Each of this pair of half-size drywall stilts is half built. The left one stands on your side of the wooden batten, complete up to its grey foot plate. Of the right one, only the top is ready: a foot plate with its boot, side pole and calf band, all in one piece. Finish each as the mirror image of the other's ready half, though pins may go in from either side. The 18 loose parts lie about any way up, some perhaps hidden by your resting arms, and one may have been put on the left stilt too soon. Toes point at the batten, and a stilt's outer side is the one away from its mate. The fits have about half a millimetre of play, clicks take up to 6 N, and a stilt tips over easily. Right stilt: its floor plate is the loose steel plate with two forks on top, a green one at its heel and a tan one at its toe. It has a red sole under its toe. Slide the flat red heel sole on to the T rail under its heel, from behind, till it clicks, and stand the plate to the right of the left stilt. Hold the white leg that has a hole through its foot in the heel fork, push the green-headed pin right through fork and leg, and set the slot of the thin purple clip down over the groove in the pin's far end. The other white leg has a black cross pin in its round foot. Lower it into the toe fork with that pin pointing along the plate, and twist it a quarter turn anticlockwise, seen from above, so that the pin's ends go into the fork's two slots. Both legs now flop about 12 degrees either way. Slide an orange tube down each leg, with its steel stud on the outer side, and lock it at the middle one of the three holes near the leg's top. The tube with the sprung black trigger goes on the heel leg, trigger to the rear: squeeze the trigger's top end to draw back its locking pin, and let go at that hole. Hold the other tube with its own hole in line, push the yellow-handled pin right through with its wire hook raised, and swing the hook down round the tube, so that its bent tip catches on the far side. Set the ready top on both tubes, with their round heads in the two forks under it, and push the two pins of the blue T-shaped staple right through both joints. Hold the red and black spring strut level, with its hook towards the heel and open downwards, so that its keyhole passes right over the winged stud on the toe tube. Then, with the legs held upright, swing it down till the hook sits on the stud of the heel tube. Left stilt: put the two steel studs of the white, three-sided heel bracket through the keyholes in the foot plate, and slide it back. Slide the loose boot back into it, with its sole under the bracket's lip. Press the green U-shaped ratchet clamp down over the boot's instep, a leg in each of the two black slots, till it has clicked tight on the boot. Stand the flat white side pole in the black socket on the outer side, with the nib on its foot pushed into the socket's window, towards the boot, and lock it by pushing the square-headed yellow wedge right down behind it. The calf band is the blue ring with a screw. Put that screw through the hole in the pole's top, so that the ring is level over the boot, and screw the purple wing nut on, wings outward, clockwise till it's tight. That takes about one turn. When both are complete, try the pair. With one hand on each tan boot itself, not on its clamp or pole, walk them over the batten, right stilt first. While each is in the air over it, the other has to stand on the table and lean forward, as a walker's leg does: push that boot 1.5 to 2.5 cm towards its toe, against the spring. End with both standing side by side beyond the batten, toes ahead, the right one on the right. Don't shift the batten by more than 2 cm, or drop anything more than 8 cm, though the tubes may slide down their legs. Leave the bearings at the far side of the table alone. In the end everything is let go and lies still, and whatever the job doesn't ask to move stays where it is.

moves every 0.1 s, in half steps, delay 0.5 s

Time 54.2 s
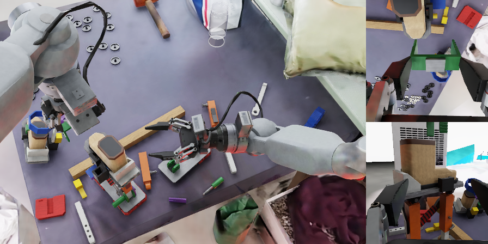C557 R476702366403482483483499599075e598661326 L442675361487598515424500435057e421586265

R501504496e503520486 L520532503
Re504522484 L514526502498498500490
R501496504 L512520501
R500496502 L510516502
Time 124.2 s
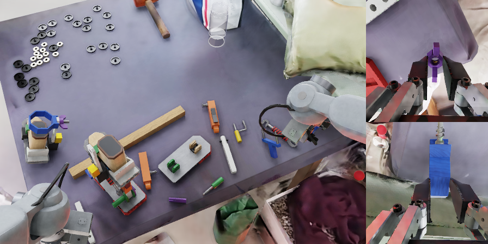C557 R598734403538583541426500568024e630637317 L420752316484599501495500400019e398627249

R463470476504498507490 L501478513501490488490
R461470482506496510490 L497478512501490490490
R450462485509496515490 L506472510500486484490
R439452487510494519490e513478491 L502468515501484482490e491510479
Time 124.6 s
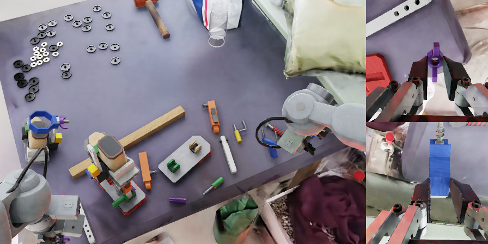C557 R591727393536584542426499567024e633634314 L423745317499600499504499400019e396625245

R457468489507496512490e507482496 L497480512501490488490
R461470490507496512490 L503480511501490488490
R450466487508496517490 L506474508500488484490
R441454489512494519490 L503468513501484482490
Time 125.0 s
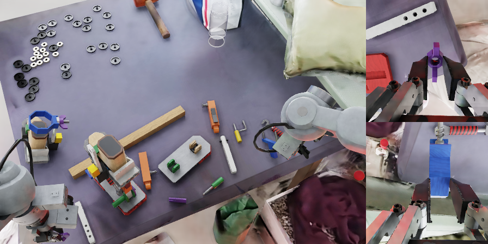C557 R583720388529584546425491565024e636632312 L425740319510600499512497401019e395625242

R457468491509496513490 L498480510499488487490
R459470490509496515490 L499482510499490487490
R449460491510496517490 L506474510500488484490
R441452489512494519490 L503470513501486482490
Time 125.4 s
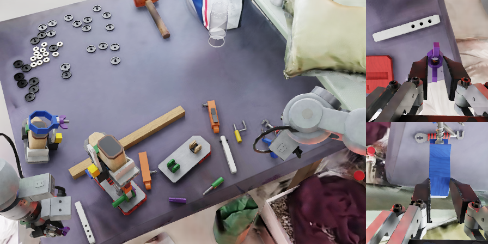C557 R573712386519584551425479563024e638629310 L426735321521598500520495402019e394627239

R457468491509496515490 L499480510501490488490
R461470490509496515490 L500480508501488490490
R449462489510496517490 L506474510500486484490
R439454487512494519490 L503470511499486481490
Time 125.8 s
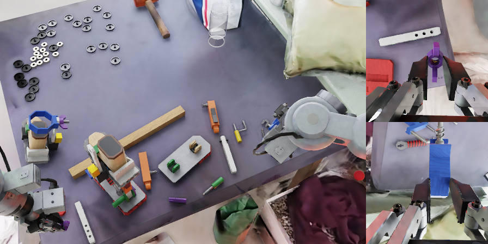C557 R564705385509581558427466559024e639628309 L428731322532595501527492404019e393627237

R457470491507496512490 L498482508499490487490
R457472491509496513490 L499480510499490487490
R445464488512496518490 L506474510500486484490
R436460484511494521490 L503470513501484482490
